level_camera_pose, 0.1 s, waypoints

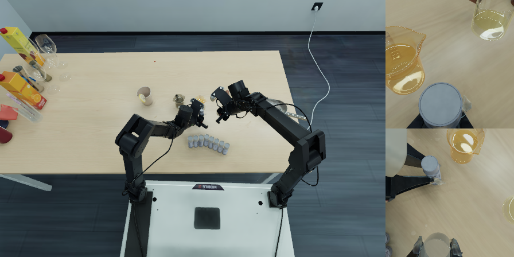R 116 811 515, -42 84 35, 66 2 75, 24. L 30 910 563, 53 53 66, 78 -1 -62, 23. Camera 957, -1 88 47, 100 1 0
R529703379458584535566502575024 L508727391553553566578499438023

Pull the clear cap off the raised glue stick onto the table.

R530703380465583543579501562001 L507728392551552568580500440000
